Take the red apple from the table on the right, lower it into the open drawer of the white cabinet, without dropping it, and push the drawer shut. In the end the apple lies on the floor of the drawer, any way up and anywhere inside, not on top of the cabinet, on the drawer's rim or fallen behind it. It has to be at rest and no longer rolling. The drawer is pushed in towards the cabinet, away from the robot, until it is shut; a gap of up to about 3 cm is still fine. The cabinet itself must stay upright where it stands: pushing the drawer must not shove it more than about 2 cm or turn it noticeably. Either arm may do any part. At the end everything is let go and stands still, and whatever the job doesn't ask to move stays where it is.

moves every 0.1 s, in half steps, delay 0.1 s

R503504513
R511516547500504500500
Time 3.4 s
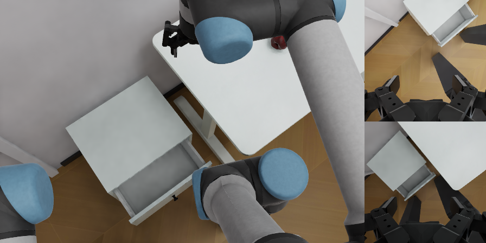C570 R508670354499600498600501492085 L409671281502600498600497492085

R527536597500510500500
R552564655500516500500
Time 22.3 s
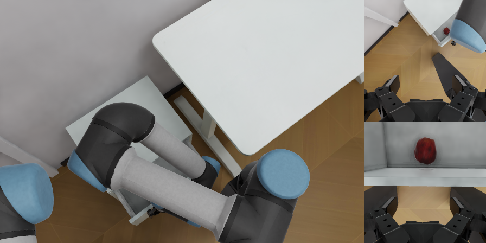C570 R483845288500600500580500560085 L409671281502600498600497492085

R497550510
R499540507
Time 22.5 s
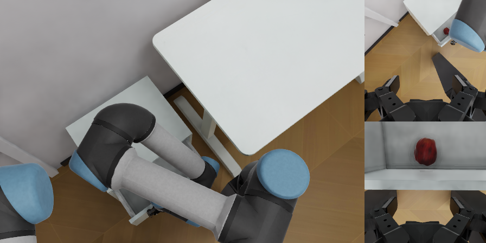C570 R483848289500600500580500560085 L409671281502600498600497492085

R493530515
R488520521
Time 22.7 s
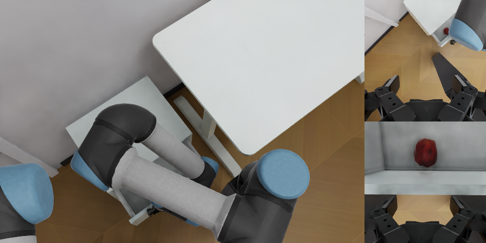C570 R482851290500600500580500560085 L409671281502600498600497492085

R483514527
R481510533
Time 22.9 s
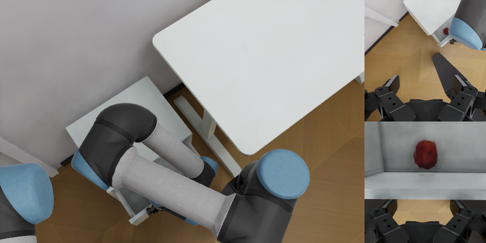C570 R482852291500600500580500560085 L409671281502600498600497492085

R475506537
R473504540
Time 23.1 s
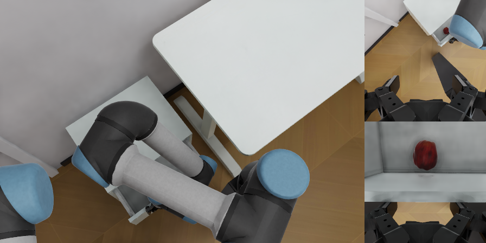C570 R481852292500600499580500560085 L409671281502600498600497492085

R470504543
R470502543
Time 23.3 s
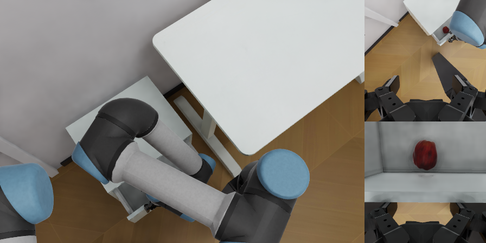C570 R479852295500600499580500560085 L409671281502600498600497492085

R475502534
R475502534
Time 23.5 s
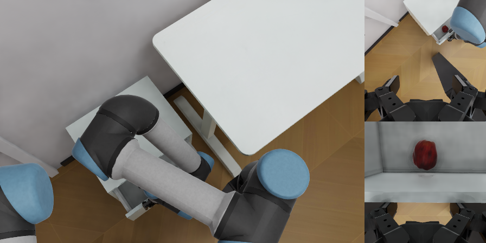C570 R477853297500600499580500560085 L409671281502600498600497492085

R475502534
R473502537
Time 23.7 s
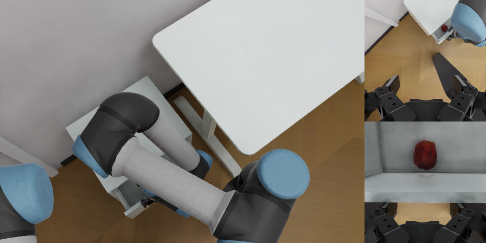C570 R476853299500600499580500560085 L409671281502600498600497492085

R470502540
R469502542
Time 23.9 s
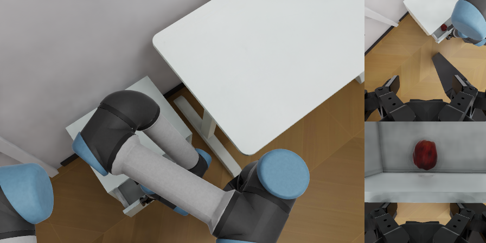C570 R475853301500600499580500560085 L409671281502600498600497492085

R468502543
R468502543
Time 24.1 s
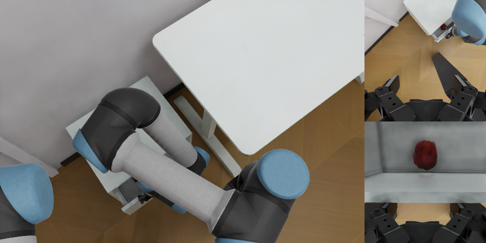C570 R473853303500600499580500560085 L409671281502600498600497492085

R468502543
R475502534
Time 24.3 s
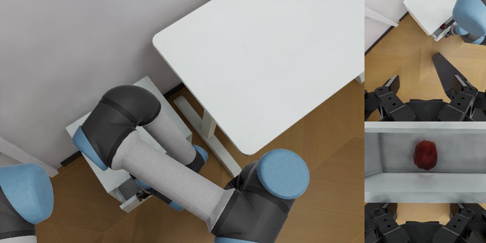C570 R471853306500600499580500559085 L409671281502600498600497492085

R476502532
R478502531
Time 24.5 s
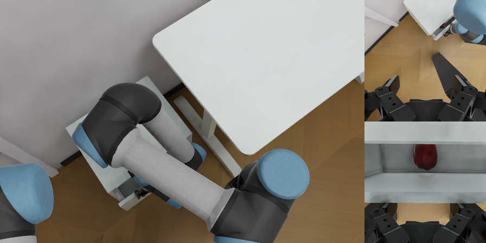C570 R470853307500600499580500559085 L409671281502600498600497492085

R478500531
R478500531
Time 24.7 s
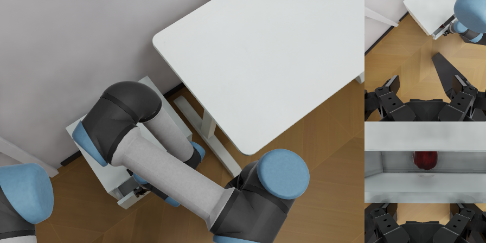C570 R468853309500600499580500560085 L409671281502600498600497492085

R479500529
R480500528
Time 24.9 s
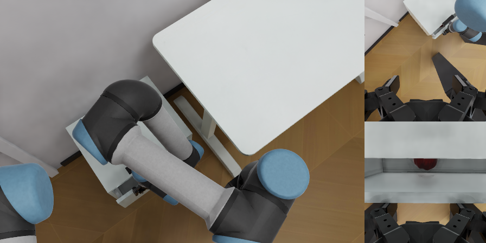C570 R467854311500600499580500559085 L409671281502600498600497492085

R483500525
R484500523
